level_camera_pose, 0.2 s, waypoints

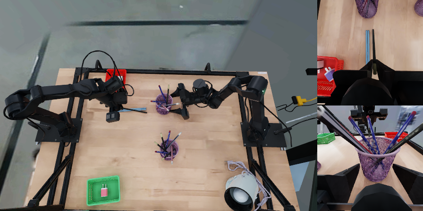R 74 985 443, -93 35 -7, -7 3 100, 77. L -173 954 405, 38 92 2, 6 -1 -100, 6. Camera 1036, 1 92 40, 100 -2 0
R518746361407535493493503600077 L457738351538592502506499400006

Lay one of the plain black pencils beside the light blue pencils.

R518746361407535493493503600036 L453751350538592502507499400000
